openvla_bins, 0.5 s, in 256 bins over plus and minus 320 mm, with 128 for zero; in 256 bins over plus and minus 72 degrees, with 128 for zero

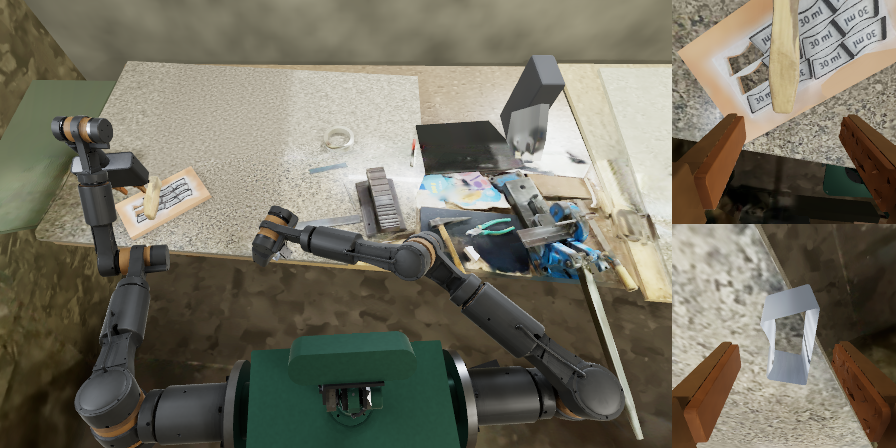R -183 74 1054, -22 34 92, -54 74 -40, 42. L -561 -94 1014, 0 37 93, 100 -9 4, 44. Camera 996, 0 -48 -88

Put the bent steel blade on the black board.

127 131 134 128 128 128 63 128 128 128 128 128 128 155
